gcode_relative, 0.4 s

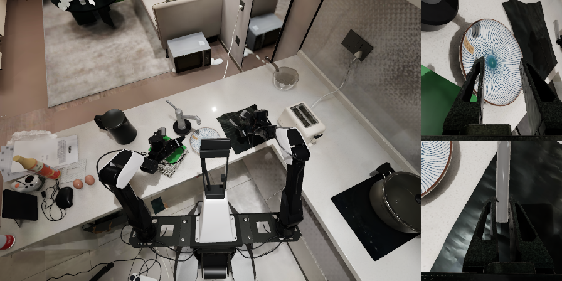R 477 -144 97, 50 59 -64, 74 -68 -5, 10. L 389 164 141, 74 -52 -42, -12 -72 68, 30. Camera -96 26 1042, 46 -1 -89, -2 -100 0

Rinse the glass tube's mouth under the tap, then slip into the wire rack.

T1 G91 G1 X-15.1 Y55.1 Z4.1 A3.1 B-3.6 C8.0 S0.0
T2 G91 G1 X17.6 Y-36.1 Z-0.4 A-6.9 B5.1 C4.6 S29.7
